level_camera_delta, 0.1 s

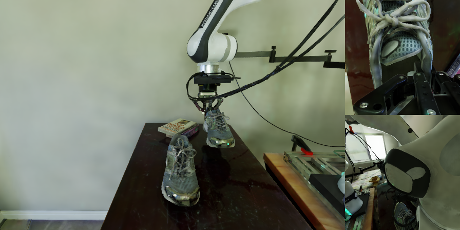R 153 262 730, 4 99 -15, -99 5 9, 12. Camera 377, 0 33 95, 100 0 0

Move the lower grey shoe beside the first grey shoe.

R492500457500501501488
